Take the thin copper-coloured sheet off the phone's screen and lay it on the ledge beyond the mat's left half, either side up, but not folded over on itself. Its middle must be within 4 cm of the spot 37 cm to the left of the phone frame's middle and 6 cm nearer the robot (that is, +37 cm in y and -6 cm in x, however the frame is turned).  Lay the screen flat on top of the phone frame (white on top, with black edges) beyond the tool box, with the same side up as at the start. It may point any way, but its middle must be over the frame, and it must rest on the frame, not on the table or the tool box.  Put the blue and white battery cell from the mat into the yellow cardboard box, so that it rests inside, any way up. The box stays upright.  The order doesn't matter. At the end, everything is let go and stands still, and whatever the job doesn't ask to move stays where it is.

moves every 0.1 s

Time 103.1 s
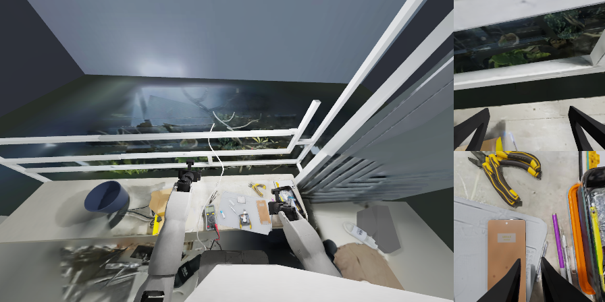C551 R570712311498590544600500505022e590647182 L441687361493562578599515497089e447653209 E500551

R498511487497500501500
R498509489497500501500
R497507491e513497500
R498506492498500500500e517496501
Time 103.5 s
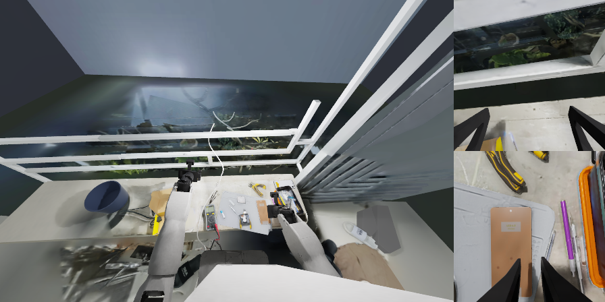C551 R567715307496591541600502506022e591646180 L441687361493562578599515497089e447653209 E500551

R502506493
R504505496499500499500
R500505495498500500500
R500504496e512497502
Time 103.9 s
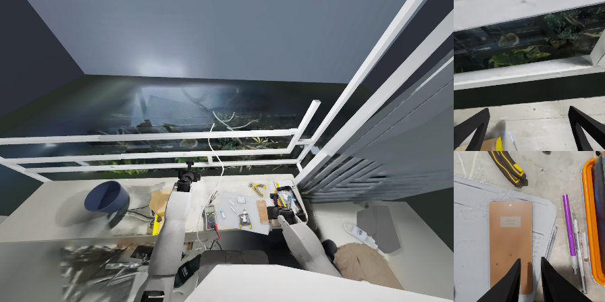C551 R568717305496592539600502505022e594646181 L441687361493562578599515497089e447653209 E500551

R500502497e512497502
R503501499
R506499503
hold
